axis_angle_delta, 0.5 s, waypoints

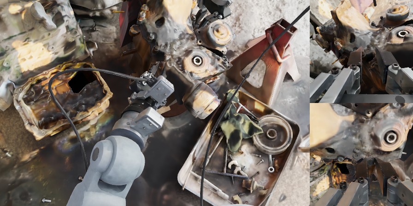R 575 -281 482, 16 20 -97, -94 -26 -21, 13. L 498 -147 463, 75 -57 -32, -65 -56 -51, 19. Camera 104 6 1195, 38 -13 -92, -33 -94 0

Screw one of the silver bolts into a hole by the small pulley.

right position: 5.2 -5.9 -5.9; rotation: -0.33 -0.34 0.88 17.6; gripper: 0.0
left position: -2.2 8.2 -5.4; rotation: 0.92 -0.13 -0.38 29.6; gripper: 2.0
